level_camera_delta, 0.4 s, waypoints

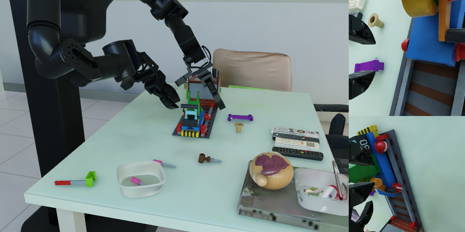R 2 440 1241, 58 76 29, 18 -47 86, 30. L 202 484 1330, 48 85 -21, 9 19 98, 49. Camera 556, 0 37 93, 100 0 0

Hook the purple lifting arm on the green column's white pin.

R500500500500500500501 L541520507521484479499
